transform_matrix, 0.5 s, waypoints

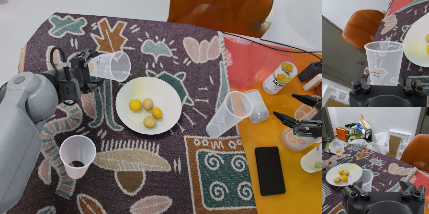R 489 -321 231, 71 50 -50, 57 -82 1, 88. L 671 116 101, 65 -58 -49, -70 -22 -68, 66. Camera 153 212 865, 44 -28 -85, -12 -96 25
right matrix: 0.403 0.575 0.712 0.489 0.289 -0.818 0.497 -0.321 0.868 0.006 -0.496 0.231; gripper: 0.088
left matrix: -0.285 -0.704 0.650 0.671 -0.785 -0.217 -0.580 0.116 0.549 -0.676 -0.492 0.101; gripper: 0.066

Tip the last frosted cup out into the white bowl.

right matrix: 0.403 0.576 0.712 0.489 0.290 -0.818 0.497 -0.321 0.868 0.006 -0.496 0.231; gripper: 0.089
left matrix: -0.395 -0.649 0.650 0.675 -0.838 -0.036 -0.545 0.087 0.377 -0.760 -0.529 0.099; gripper: 0.060
